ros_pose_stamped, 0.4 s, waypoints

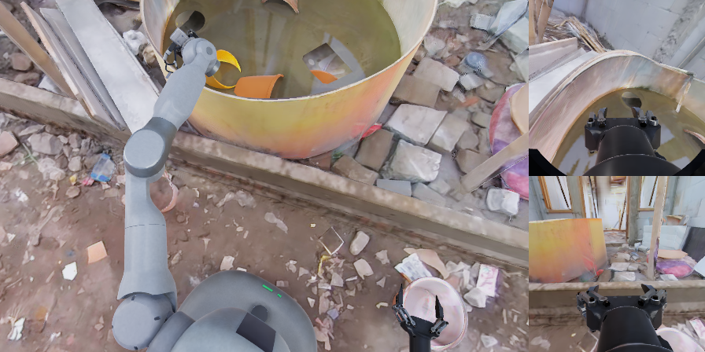R 419 -338 515, 93 25 -29, 26 -97 0, 97. L 733 759 585, 41 74 -53, 89 -22 39, 57. Camera 188 41 1411, 30 19 -94, 55 -84 0
right_pose: {position: {x: 0.4189, y: -0.3378, z: 0.5155}, orientation: {x: -0.794, y: -0.107, z: -0.593, w: 0.077}}
right_gripper: {position: 0.0966}
left_pose: {position: {x: 0.7335, y: 0.7590, z: 0.5852}, orientation: {x: -0.627, y: -0.611, z: -0.463, w: 0.138}}
left_gripper: {position: 0.0566}

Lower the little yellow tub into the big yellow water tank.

left_pose: {position: {x: 0.7419, y: 0.6817, z: 0.6771}, orientation: {x: -0.699, y: -0.546, z: -0.453, w: 0.090}}
left_gripper: {position: 0.0579}
